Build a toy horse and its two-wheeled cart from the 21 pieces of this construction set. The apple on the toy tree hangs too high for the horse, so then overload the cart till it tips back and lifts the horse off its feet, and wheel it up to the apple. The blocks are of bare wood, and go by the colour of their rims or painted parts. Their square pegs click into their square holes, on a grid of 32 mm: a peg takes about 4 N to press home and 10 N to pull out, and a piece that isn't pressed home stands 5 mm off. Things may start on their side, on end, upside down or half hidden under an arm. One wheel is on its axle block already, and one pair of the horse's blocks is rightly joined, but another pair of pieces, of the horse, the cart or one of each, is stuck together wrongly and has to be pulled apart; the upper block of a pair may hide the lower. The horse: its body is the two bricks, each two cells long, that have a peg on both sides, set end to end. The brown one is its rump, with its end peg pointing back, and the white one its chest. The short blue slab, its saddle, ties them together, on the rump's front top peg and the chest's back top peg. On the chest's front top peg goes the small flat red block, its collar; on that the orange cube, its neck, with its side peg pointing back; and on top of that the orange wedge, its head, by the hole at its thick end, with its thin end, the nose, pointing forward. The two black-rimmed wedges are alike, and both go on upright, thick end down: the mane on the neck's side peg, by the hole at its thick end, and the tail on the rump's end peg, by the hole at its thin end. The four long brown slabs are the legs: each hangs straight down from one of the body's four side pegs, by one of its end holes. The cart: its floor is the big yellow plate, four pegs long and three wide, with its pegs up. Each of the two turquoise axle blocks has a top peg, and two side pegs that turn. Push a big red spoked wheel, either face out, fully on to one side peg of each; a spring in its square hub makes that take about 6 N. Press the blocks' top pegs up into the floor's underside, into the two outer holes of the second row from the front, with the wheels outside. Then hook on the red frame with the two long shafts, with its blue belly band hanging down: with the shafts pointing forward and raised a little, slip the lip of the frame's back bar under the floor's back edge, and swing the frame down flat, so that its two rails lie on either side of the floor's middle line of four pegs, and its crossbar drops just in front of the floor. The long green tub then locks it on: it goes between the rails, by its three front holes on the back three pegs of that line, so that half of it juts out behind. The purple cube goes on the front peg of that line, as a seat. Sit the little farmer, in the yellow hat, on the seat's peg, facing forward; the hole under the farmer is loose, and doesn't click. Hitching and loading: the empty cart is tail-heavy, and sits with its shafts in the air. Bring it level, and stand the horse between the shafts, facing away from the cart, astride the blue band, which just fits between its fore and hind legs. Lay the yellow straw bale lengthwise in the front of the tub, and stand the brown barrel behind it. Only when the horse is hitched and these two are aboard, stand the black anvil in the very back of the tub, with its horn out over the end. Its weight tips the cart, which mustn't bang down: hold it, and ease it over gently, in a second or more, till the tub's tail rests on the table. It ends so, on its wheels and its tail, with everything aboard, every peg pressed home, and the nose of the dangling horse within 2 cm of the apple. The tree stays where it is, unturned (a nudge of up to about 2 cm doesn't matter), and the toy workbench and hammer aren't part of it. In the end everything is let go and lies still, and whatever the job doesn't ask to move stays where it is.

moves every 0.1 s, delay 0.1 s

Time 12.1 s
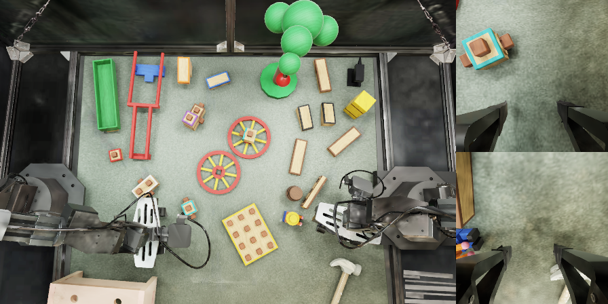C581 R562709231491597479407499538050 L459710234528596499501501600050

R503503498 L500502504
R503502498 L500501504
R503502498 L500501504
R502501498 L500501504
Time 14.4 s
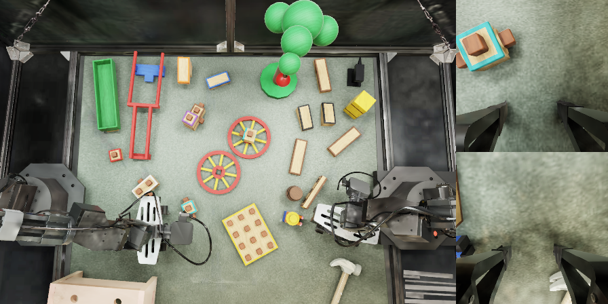C581 R563713230492597479407501536050 L460715235528596500500500600050

R500500500
hold
hold
hold
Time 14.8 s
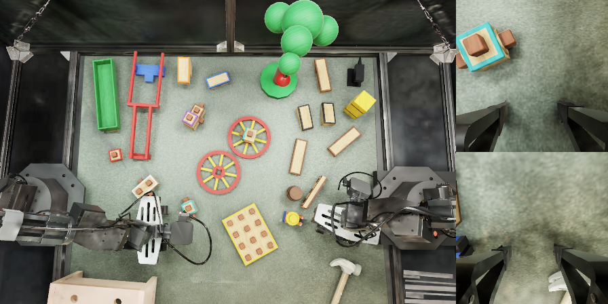C581 R563713230492597479407501537050 L460715235529596500500500600050

L500501500
L500503500
L500504500
L500506500
L500500500
hold
L500500500
L500499501
L499498500
L500498500
hold
L501498500
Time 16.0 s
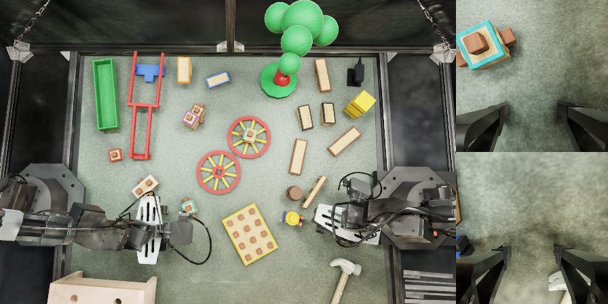C581 R563713230492597479407500537050 L459715235528596500500500600050

L501498500
R500491500 L502490500
R501483500 L501482500
R497472500499499501500 L504471502500499498507
R493464500499498503500 L508465504501497497507
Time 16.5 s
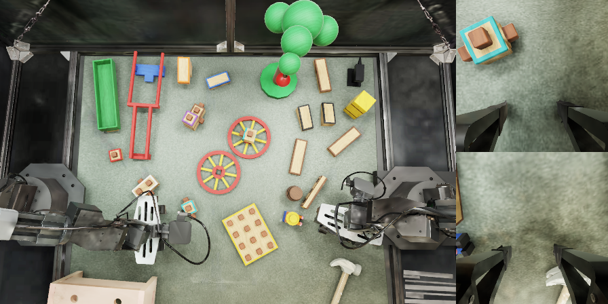C581 R564709230493597479407501537050 L458711236526597501499500600052

R481449501499500510500 L514462523504488494505
R472437502498501516500 L518462542508479492500
R465429503498501521500 L521465557511474490500
R462426504498501523500 L520470562512473489500
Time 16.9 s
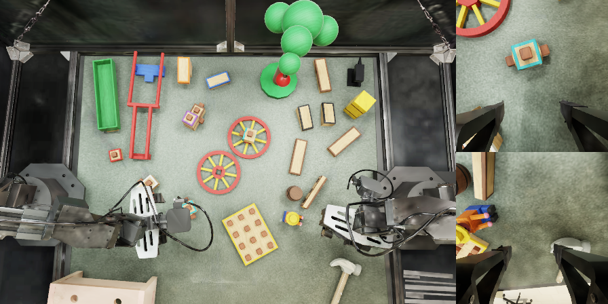C581 R558690230478595477408488536050 L462700248530594514477493597057

R462424503498501525500 L520472566513472487500
R463423503499501526500 L520472571514471485500
R464422502499501526500 L520473573515471483500
R465420502499501526500 L518474574515471481500
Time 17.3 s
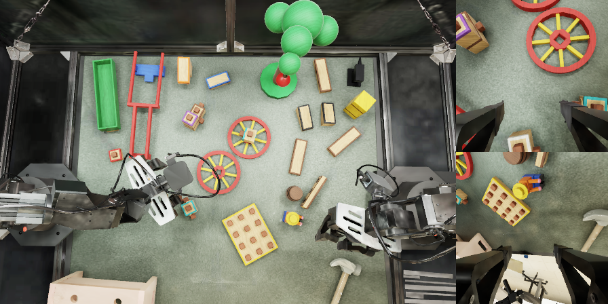C581 R547665231452584476415462537050 L467692272534585540441487579057

R466418501498501526500 L517479573514473480500
R467417501498500526500 L517482572514475479500
R468417500498500526500 L516493562511481481500
R468417500499501526500 L515501551509486484500
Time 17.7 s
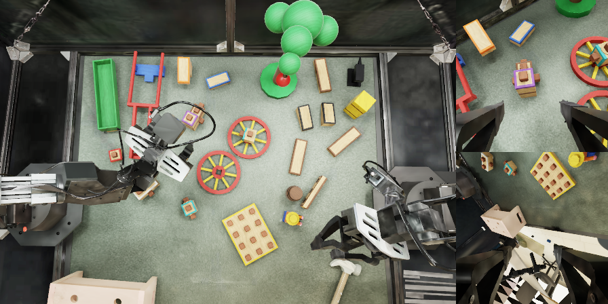C581 R537639230430566474429440538050 L472688296535569563415496552057

R466417499499501527500 L512512531506494491500
R465418497498500527500 L509519515504499496500
R465435496498500523500 L507513504
R467449496498501519500 L504507500
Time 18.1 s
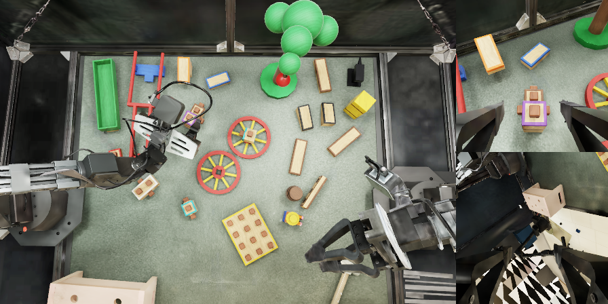C581 R527614230413543474450424541050 L475693304537564568411501547057

R478468496499500512500 L501502500
R488481497500500507500
R494488500501500504500
R495490500501500503500
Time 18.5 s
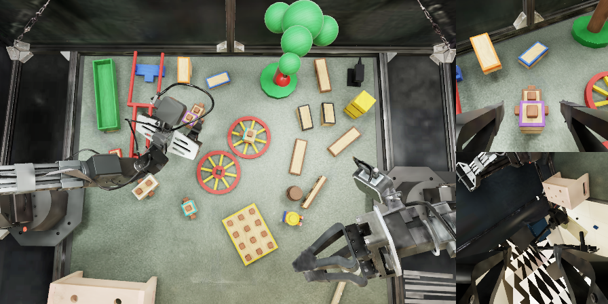C581 R523609229410535474457420542050 L475693304537563568412501547057

R496491500
R496491500
R497493500
R498496500
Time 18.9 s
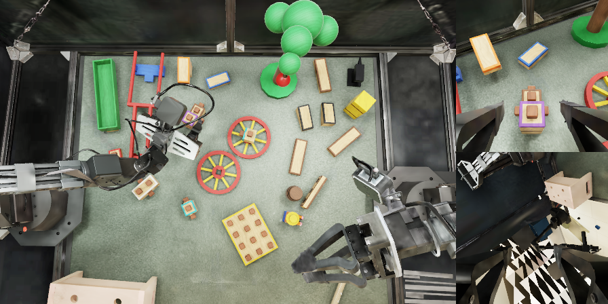C581 R522607229410534474458419542050 L475693304537563568412501547057

R499498500
hold
hold
hold
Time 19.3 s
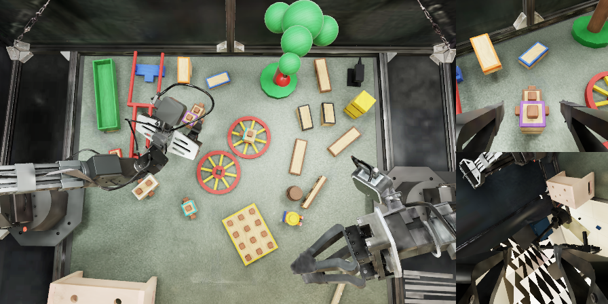C581 R521607229409533474459419541050 L475693304537563568412501547057

L498503499499499501500
L496506497
L496505498
L498503498
L500506499
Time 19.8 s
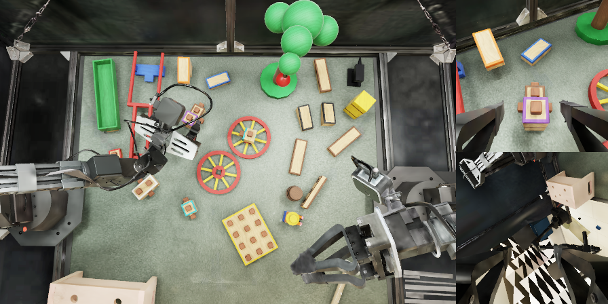C581 R521607229409533474459419541050 L474695304536564568411500546057

L500511499
L500515499
L501516499
L500516499
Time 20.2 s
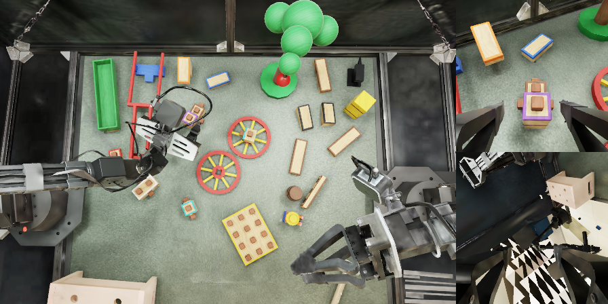C581 R521606229409533474459419541050 L474699304535564568411501546057

L501516499
L500516499
L500516499
L500516500
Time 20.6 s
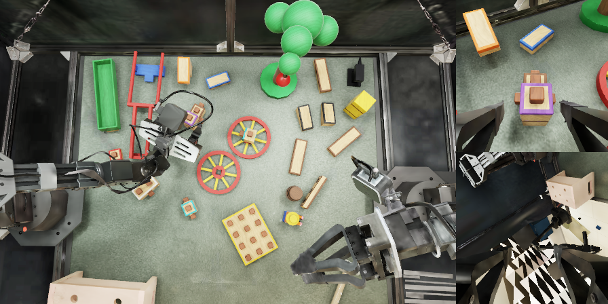C581 R521606229409533474459419541050 L474704303536564568411501546057

L500514500
L499510500
L498508501
L499508501
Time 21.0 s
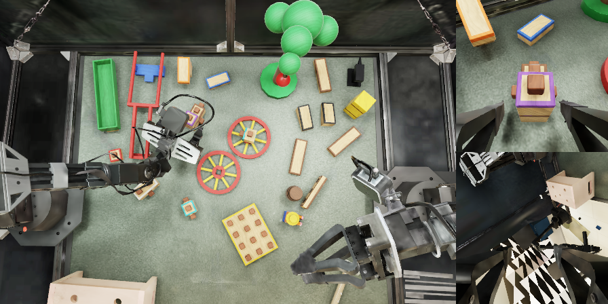C581 R521606229409533474459419541050 L474709303536564568412501547057

L499509501
L499508501
L499506501
L498505502
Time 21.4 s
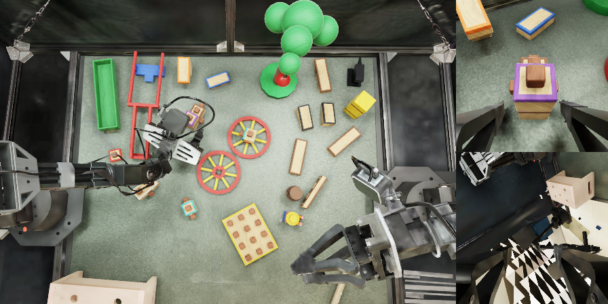C581 R521606229409533474459419541050 L474712303536564568412500547057

L499503501
L498501502
L499499502
L498499502
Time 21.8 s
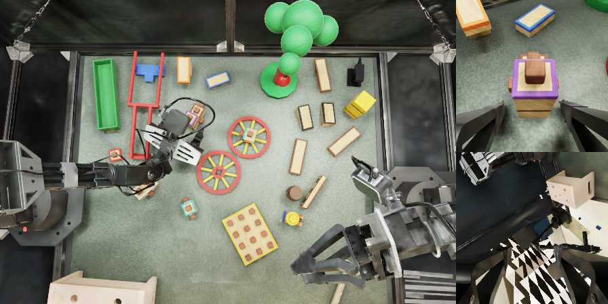C581 R521606229409533474459419541050 L474713303536564568412500547057

L498499502
L499499502
L498500502
L498500502
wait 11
L500500499500500500460
L500500499500500500460
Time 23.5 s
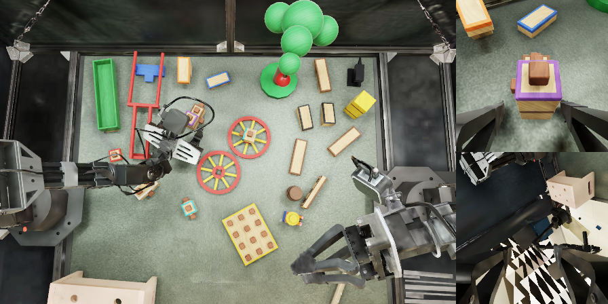C581 R521606229409533474459419541050 L474713303536564568411500546044

L500500500500500500460
L501499500500500500469
L500499500500500500469
L500500499500500500469
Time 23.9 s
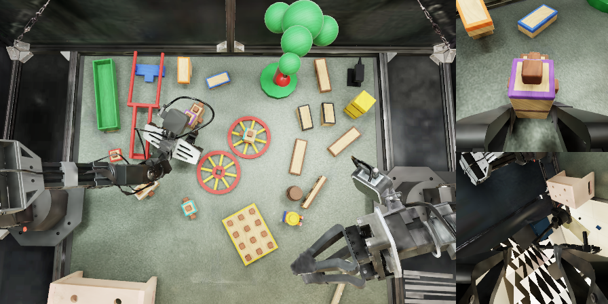C581 R521606229409533474458419541050 L474713303535564568411500546031

L501499499
L501499500
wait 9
R506501492503497498508 L501491499
R512501485505495496508 L501482500
R529514490509495492505 L503470492501502499490
R544524500513497489500 L505463486501503498490
R551539515513501484500 L516463463500509498490
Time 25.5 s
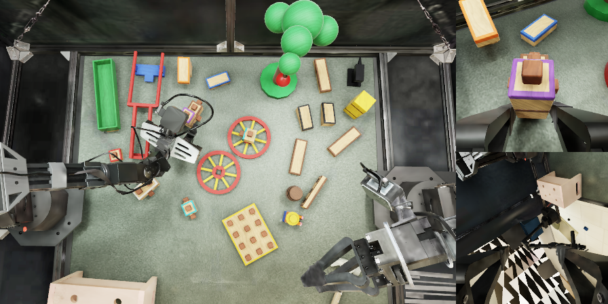C581 R530610226414543473450420532057 L474705302536564568412499547031

R550550522513503481500 L523469446500513500490
R545558529509507477500 L533473435500515501490
R542560531506510475500 L541475433499515500490
R529560530496516472500 L545476435498515499490
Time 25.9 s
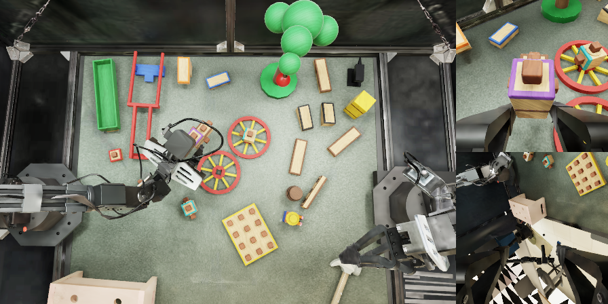C581 R547626233426565483433431526057 L482695282546565561421497561031

R517558526489519470500 L546476436497515499490
R491549517480521473500 L547478437497514500490
R470540510473522477500 L547481435497515500490
R450532505470523484500 L547483434496515500490
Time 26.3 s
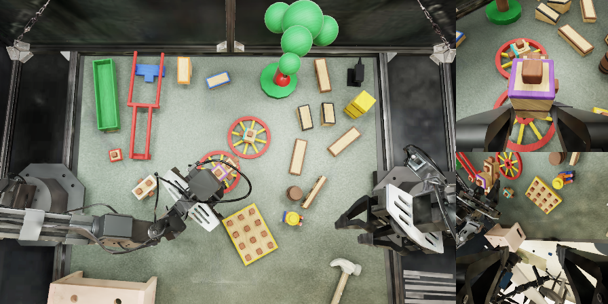C581 R546643239446582482425462554057 L497687260555567550434499575031

R437524505469523489500 L547483434496515499490
R434522505473521494500 L541491444497513499490
R435523505475520497500 L535497453497511499490
R445526499481517498500 L522500473498506499490
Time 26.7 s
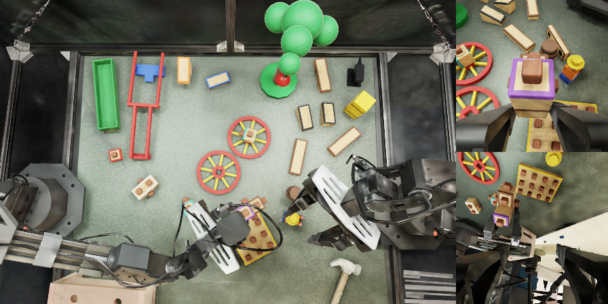C581 R525653240448579468439492579057 L510684241562569538446501584031

R454529493486514499500 L513499486499503499490
R472529492492509499500 L507497494
R486527490495504500500 L506497496
R497518494497502500500 L505497496
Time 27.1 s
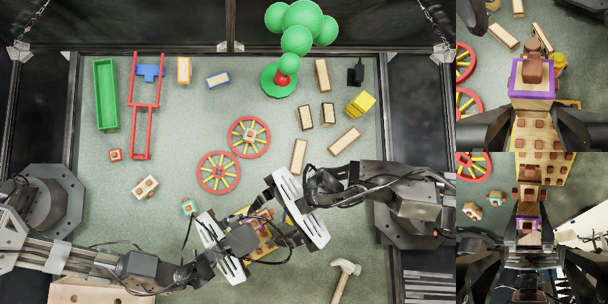C581 R512663238444575465448502586057 L511684238562569536447502585031

R501510498 L505498496
R503504499 L504499497
R503503499 L503498497
R504503500 L501499498
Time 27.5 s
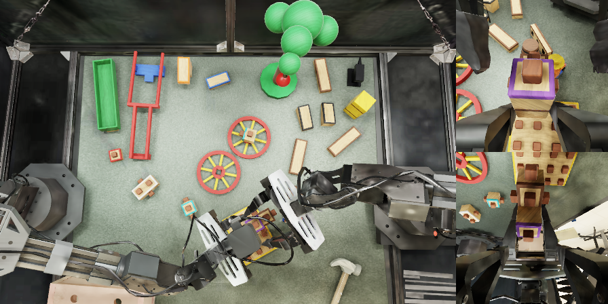C581 R512664238444575465449502586057 L512684237563569536448503585031

R503502499
R503501499
hold
hold
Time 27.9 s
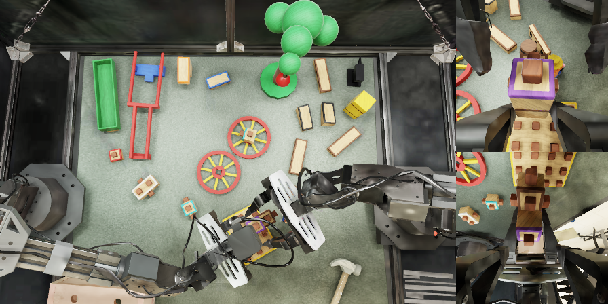C581 R512666238444575464449503586057 L513684237563569536448503586031

hold
hold
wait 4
R498501503501503500500
R496501505501506500500
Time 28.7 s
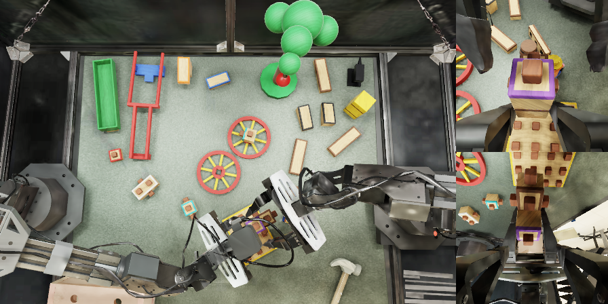C581 R512665238444575465450503587057 L513684237563569536448503586031

R497502503501504500500
hold
R500506500
R500510500
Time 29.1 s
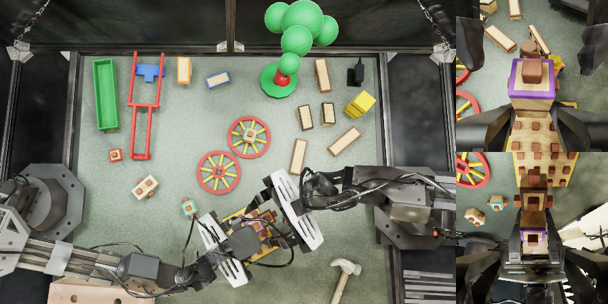C581 R512666239443575467453503588057 L513684237563569536448503586031

R500510499
R500511499
R500512499
R500513500
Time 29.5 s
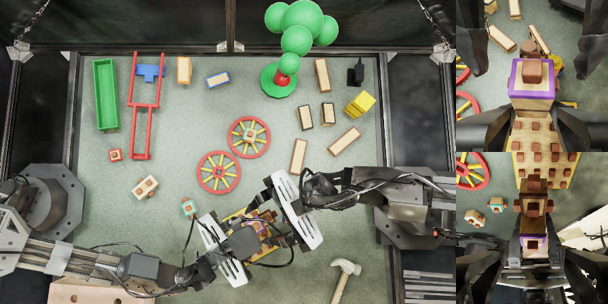C581 R512668239442575468453502588057 L513684237563569536448503586031

R500511500
R500509500
R499509499
R499507499
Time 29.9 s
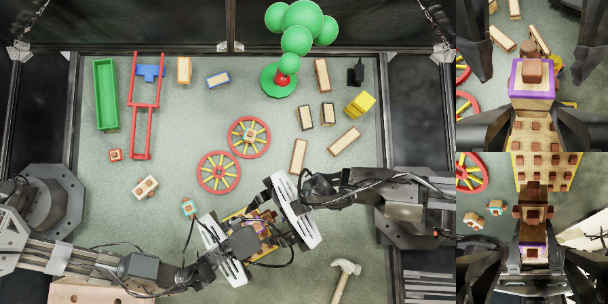C581 R512670239442575467453502588057 L513684237563569536449503586031

R499506500
R500504500
R500504500
R500504500
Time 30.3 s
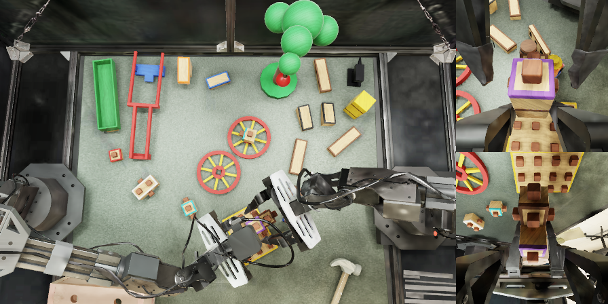C581 R512671239442575467453503588057 L513684237563569536449503586031

R500503500
R500503499
R500502500
hold
R500500500500500500460
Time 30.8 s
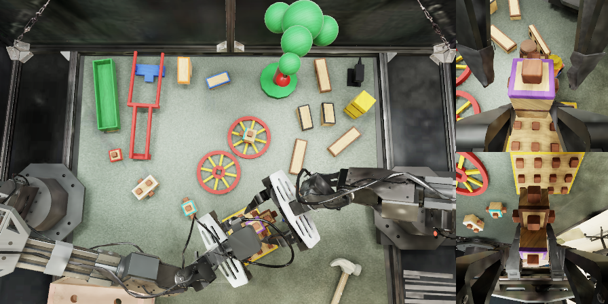C581 R512672239443575468453503588057 L513684237563569536449503586031

R500500500500500500460
R500500500500500500460
R500500500500500500470
R500501500500500500470
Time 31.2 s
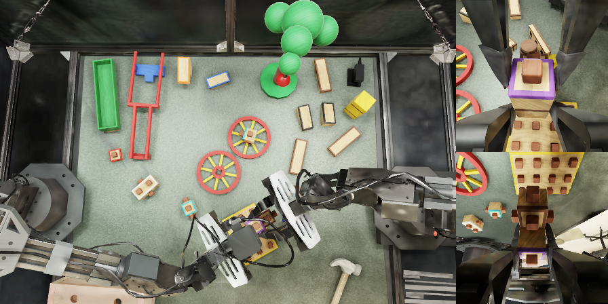C581 R512672239443575467453503588031 L513684237563569536448503586031

R500501500500500500470
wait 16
R499499500 L499504500
R499498500 L497508500500499502490
R499497501 L496509499
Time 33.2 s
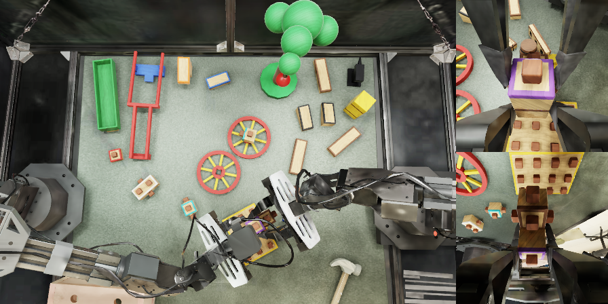C581 R512672239443575467453503588031 L512684237563569536449503586031

R498495501500501501490 L495511499499499503490
R497492501 L494513500499499504490
R497491501 L493515499499499504490
R498489501 L494513499499498504490
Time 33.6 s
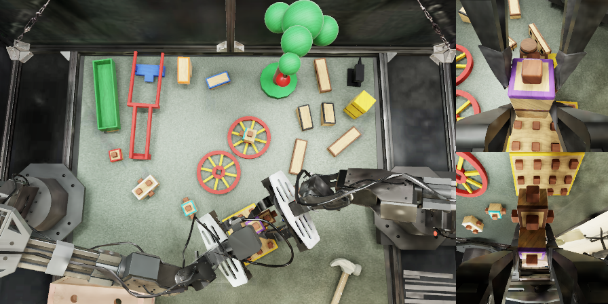C581 R512672239443576468454503589031 L513685237563569536449502586031

R498487501 L494512499499499503490
R497483501 L496507499
R498479500 L497504499499499502490
R499476501 L498499499500499500490
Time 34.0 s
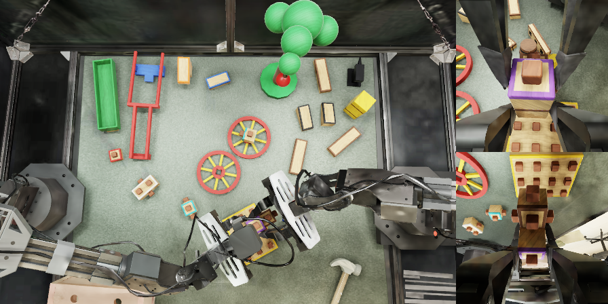C581 R513672239444577468454503589031 L513684237563569536449503586031

R499472501499500503490 L499497499500500500490
R498471501499500503490 L498498498
R497472501499500503490 L497502498
R496473501500500504490 L496505499
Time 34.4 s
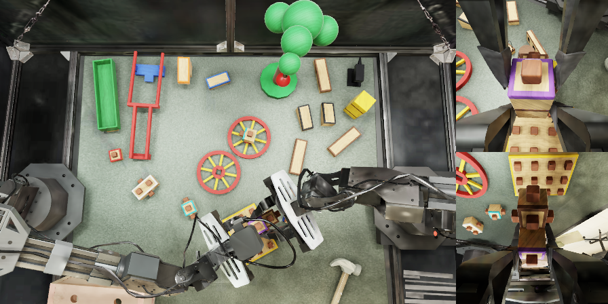C581 R513669239446578468453505588031 L514682237565567536449504586031

R496474501500500504490 L495508499
R496475501500500505490 L494509499
R496476501500501505490 L494510499500499503490
R495477501500501506490 L493511499500499503490
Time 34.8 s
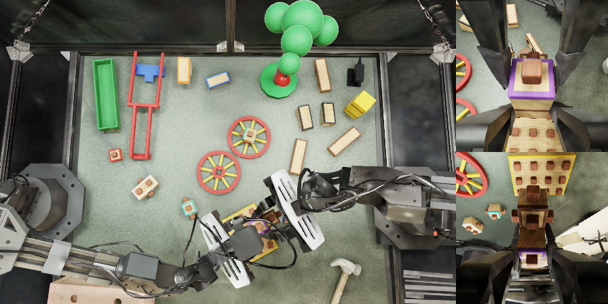C581 R514668239447578468453505588031 L514681237566566536450504586031

R495478501499501506490 L494511499499499503490
R495478500499500505490 L493512498499499503490
R495478500499500505490 L493513498499499504490
R495480501500500505490 L493513498499499504490
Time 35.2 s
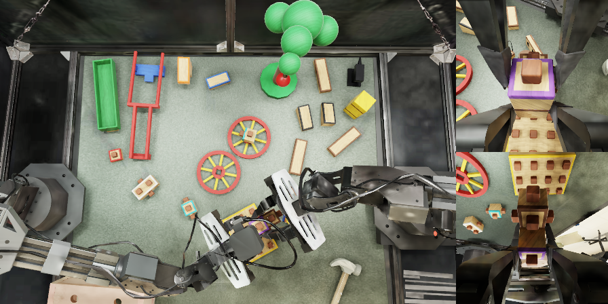C581 R514667239447578467453505588031 L515679238567565536450504586031

R495483500500501505490 L492516498499499504490
R495487501500501504490 L492518498499499505490
R495490501500501503490 L493519498499499505490
R496492500 L493520498499499505490
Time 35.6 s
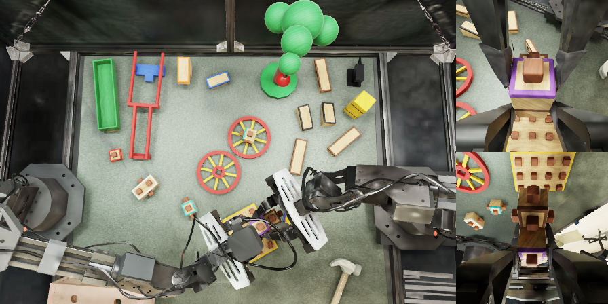C581 R513663239444576467453503588031 L514679237566566536449505586031

R497497500 L494519499500499505490
R505519500500499495490 L496508499
R506521499500499494490 L497505499
R506518499500499495490 L498502499
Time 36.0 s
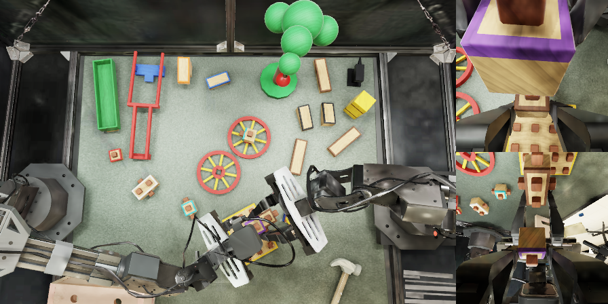C581 R511659239440573468454501589031 L513683237564568536448503586031

R506515500500499495490 L499502500
R504509499
R502505500
R501502500
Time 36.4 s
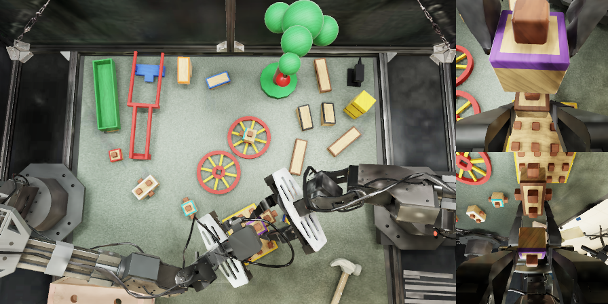C581 R512662239443575468453503588031 L513684237563569536448502586031

hold
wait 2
L488500498497503502490
L476503497494505504490
L460509496491508506490
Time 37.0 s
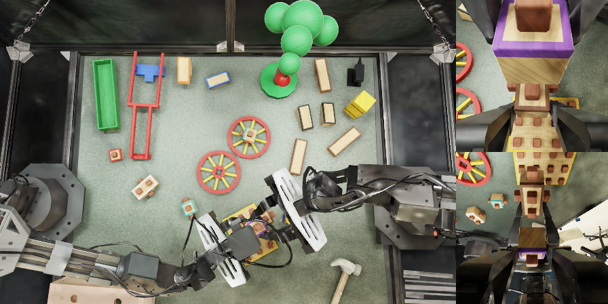C581 R512662239443576467453503588031 L509686236562572533452502587031

L449516495488510507490
L441523496488513506490
L439523497488514505490
L439520496489517502490
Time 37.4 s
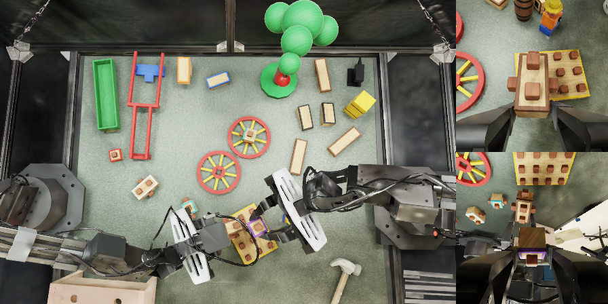C581 R513662239443576467453503588031 L489694233559580513467509594031

L440517494491519499490
L444512492494524493490
L448509490497528489490
L462504487502532485490
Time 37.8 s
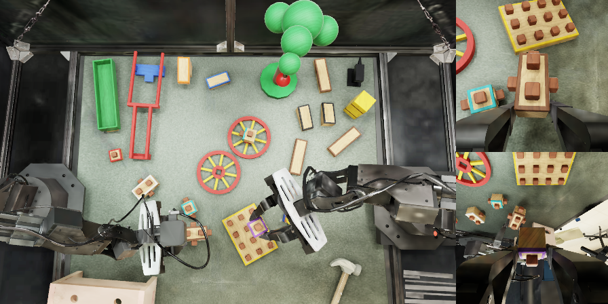C581 R513662239443576467453503588031 L469698230563577489498516599031

L475501486506533483490
L496507482506528483490
L511515481505523486490
L514526486502513493490
